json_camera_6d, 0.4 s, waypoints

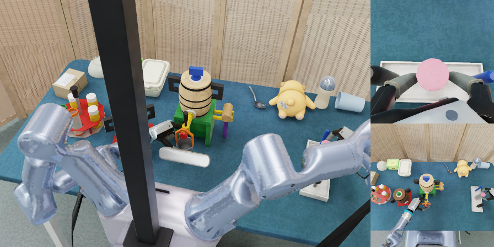R 468 82 1212, -58 43 70, 31 -68 67, 38, tips 3 70 132, 5 130 140, -7 87 84, -25 86 81, -44 91 80. L -9 70 1245, 81 54 23, 27 -69 67, 55, tips -1 57 137, 0 133 146, 11 83 87, 29 84 82, 48 90 80. Camera 1050, 0 -69 -72
{"right": {"position": [0.468, 0.082, 1.212], "rotation": [-0.759, -0.598, -0.259, 0.305, -0.678, 0.669], "gripper": 0.038, "thumb": [0.003, 0.070, 0.132], "index": [0.005, 0.130, 0.140], "middle": [-0.007, 0.087, 0.084], "ring": [-0.025, 0.086, 0.081], "little": [-0.044, 0.091, 0.080]}, "left": {"position": [-0.009, 0.070, 1.245], "rotation": [-0.525, 0.474, 0.707, 0.273, -0.693, 0.667], "gripper": 0.055, "thumb": [-0.001, 0.057, 0.137], "index": [0.000, 0.133, 0.146], "middle": [0.011, 0.083, 0.087], "ring": [0.029, 0.084, 0.082], "little": [0.048, 0.090, 0.080]}}

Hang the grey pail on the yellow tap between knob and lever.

{"right": {"position": [0.468, 0.082, 1.212], "rotation": [-0.754, -0.600, -0.266, 0.306, -0.679, 0.667], "gripper": 0.056, "thumb": [0.003, 0.066, 0.133], "index": [0.005, 0.134, 0.140], "middle": [-0.007, 0.087, 0.084], "ring": [-0.025, 0.086, 0.081], "little": [-0.044, 0.091, 0.080]}, "left": {"position": [-0.009, 0.070, 1.246], "rotation": [-0.527, 0.473, 0.706, 0.275, -0.692, 0.668], "gripper": 0.076, "thumb": [-0.001, 0.052, 0.138], "index": [0.000, 0.137, 0.146], "middle": [0.011, 0.083, 0.087], "ring": [0.029, 0.084, 0.082], "little": [0.048, 0.090, 0.080]}}
